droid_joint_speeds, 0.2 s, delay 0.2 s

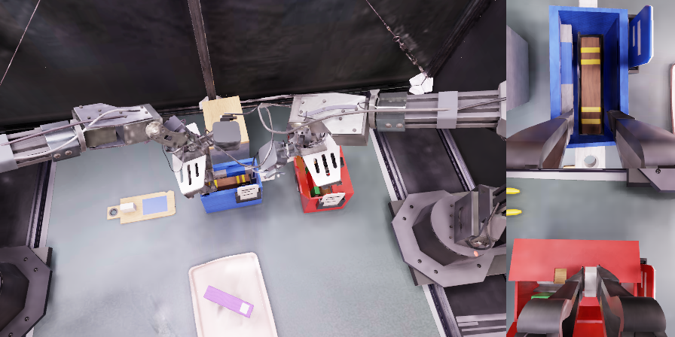R joints -24 4 20 -10 87 -22, 152 -241 130, 0 -38 -92, -100 -1 1, 10. L joints 25 18 5 -14 51 26, 168 14 101, -9 -31 -95, -99 -5 11, 30. Camera -122 -38 732, 43 -6 -90, -14 -99 0

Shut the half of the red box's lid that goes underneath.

[0.00, 0.02, -0.02, 0.01, 0.03, 0.02, 0.59, 0.00, 0.00, 0.00, 0.00, 0.00, 0.00, 0.39]
